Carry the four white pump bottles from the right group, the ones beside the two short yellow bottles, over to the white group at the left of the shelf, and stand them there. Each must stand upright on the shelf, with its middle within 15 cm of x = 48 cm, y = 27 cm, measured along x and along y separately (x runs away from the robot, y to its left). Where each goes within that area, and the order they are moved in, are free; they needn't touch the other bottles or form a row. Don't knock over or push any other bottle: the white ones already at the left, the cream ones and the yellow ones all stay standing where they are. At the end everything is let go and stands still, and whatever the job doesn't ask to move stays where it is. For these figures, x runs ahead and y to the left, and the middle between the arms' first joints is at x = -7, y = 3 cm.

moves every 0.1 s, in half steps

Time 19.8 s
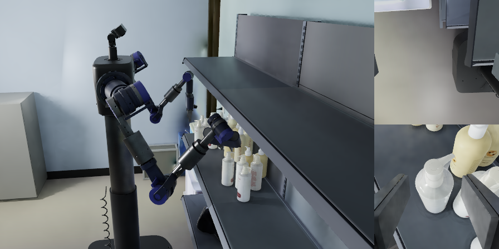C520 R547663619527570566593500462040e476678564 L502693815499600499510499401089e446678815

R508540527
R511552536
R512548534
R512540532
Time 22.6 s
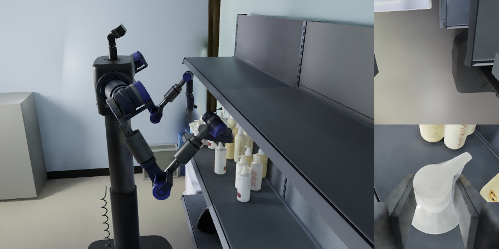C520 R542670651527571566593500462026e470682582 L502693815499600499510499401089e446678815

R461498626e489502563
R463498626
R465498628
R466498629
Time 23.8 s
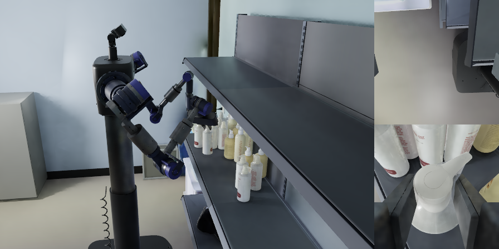C520 R530670708526571566593500463025e469677612 L502693815499600499510499401089e446678815

hold
hold
R490500511
R479500521
R486498543
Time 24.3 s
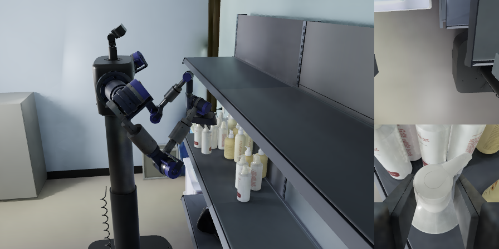C520 R528669711527571566593500462025e468677614 L502693815499600499510499401089e446678815

R498498560e521484521
R509502566e532480518
R519506565
R518512549
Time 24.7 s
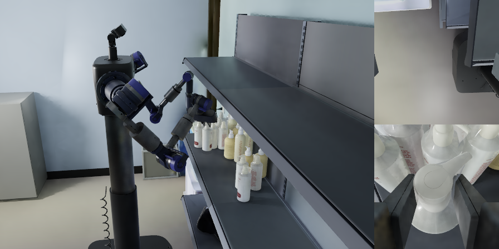C520 R530671724527571565593500462025e472673618 L502693815499600499510499401089e446678815

R514514532
R508520517e522498485
R503522508e522504475
R502520502
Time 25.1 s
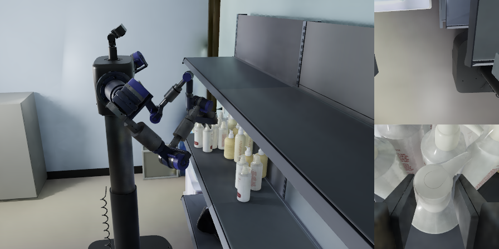C520 R532675728527571565593500463025e475673617 L502693815499600499510499401089e446678815

R500514500
R498508500
Re507500493
Re509498493
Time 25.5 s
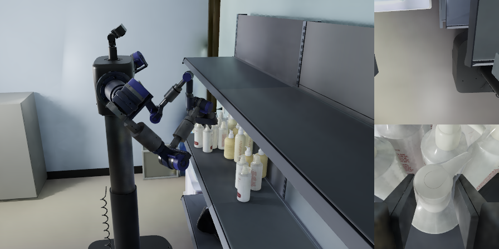C520 R531676728527570566593500462025e475673616 L502693815499600499510499401089e446678815

hold
hold
R500500500500500500515
R500500500500500500515
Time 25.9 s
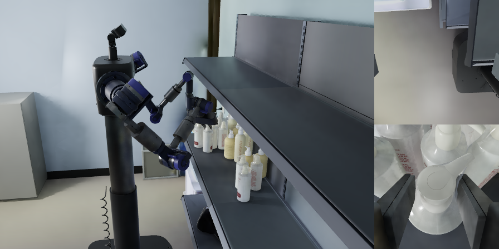C520 R532676728527570566593500462036e476673616 L502693815499600499510499401089e446678815

R500500500500500500509
hold
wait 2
R497490490
R493478479
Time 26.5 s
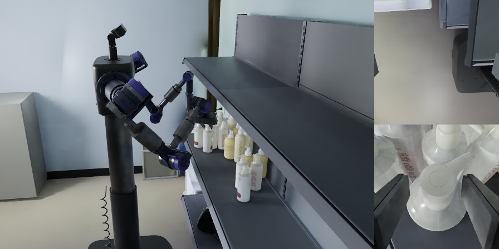C520 R531675727527570566593499463040e476673615 L502693815499600499510499401089e446678815

R488466458
R482458441500496500500
R480454421502492500500e521508452
R481452403502488498500e522510438
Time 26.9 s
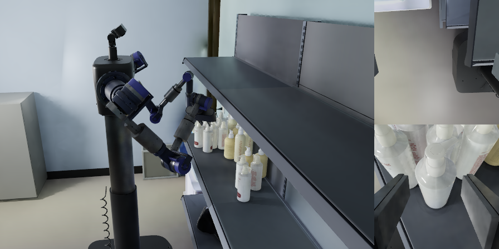C520 R527665713524569568594500467040e479674608 L502693815499600499510499401089e446678815

R487456389502486498500
R489460384504484499500
R506468380502482498500
R518476381502482500500
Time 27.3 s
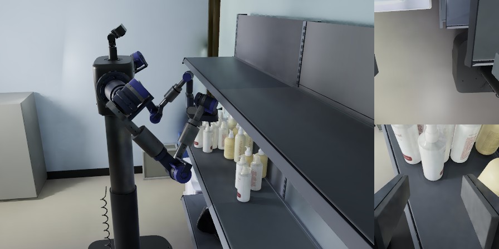C520 R526657688515568572598500480040e484675593 L502693815499600499510499401089e446678815

R536484384502480500500
R550492386502478500500
R553496388502478500500
R558500387500480500500
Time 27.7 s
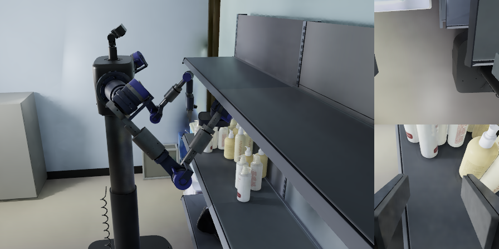C520 R536655663502567574600500497040e491672576 L502693815499600499510499401089e446678815

R561500389500480500500
R565502390498478500500
R565506394498478502500
R565506396498480500500e540458457
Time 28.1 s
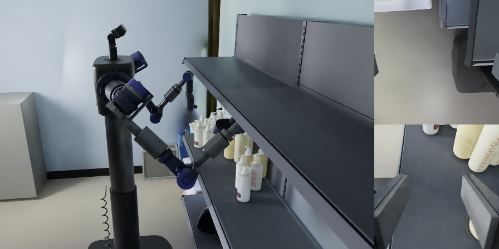C520 R549657640489568573599500515040e499664563 L502693815499600499510499401089e446678815

R567512396498480500500
R568514398498478500500
R566518402498482502500
R558520411498484502500
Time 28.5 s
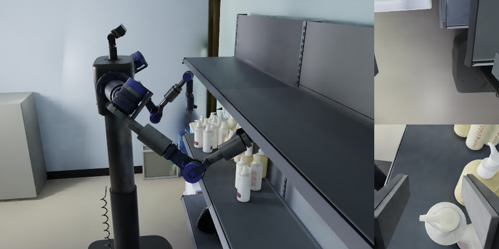C520 R563660619478568570595500530040e508653555 L502693815499600499510499401089e446678815

R548516428498486500500
R538516443498488500500
R527510461498492500500
R518508474498496502500
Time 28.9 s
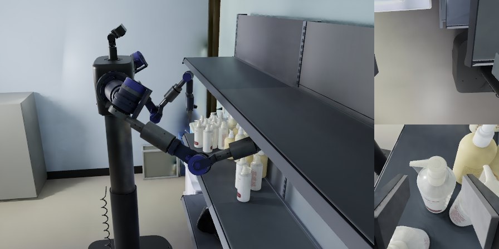C520 R570663608472569567593500538040e513646551 L502693815499600499510499401089e446678815

R508504487
hold
hold
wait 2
R497512508500496500500
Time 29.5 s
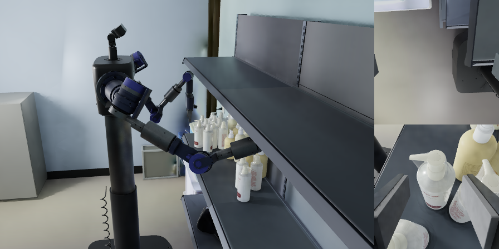C520 R571664607472569566592501539040e514644551 L502693815499600499510499401089e446678815

R496522516500490500500
R492536529500490500500
R487548539500490500500
R483544536500492500500
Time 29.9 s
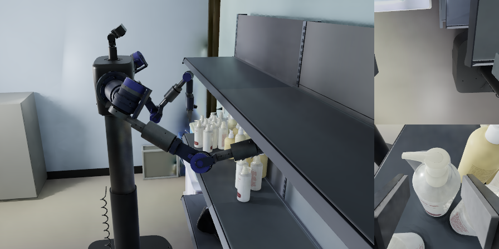C520 R568672613467569564589501546040e514647555 L502693815499600499510499401089e446678815

R484536532
R489526523
R492518515
R495510507
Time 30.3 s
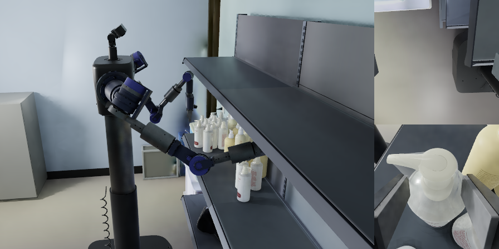C520 R566677617466569563588501547040e512650556 L502693815499600499510499401089e446678815

hold
hold
hold
R502498500500500500460
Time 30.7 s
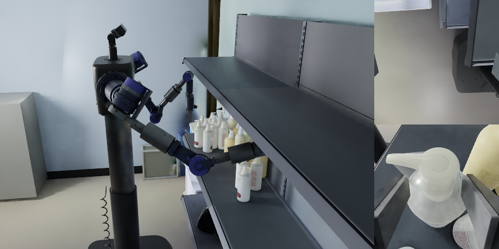C520 R566677617466569563588501547033e512650556 L502693815499600499510499401089e446678815

R502498500500500500460
R500500500500500500474
R500500500500500500475
R500500500500500500475
R500500500500500500475
R500486502
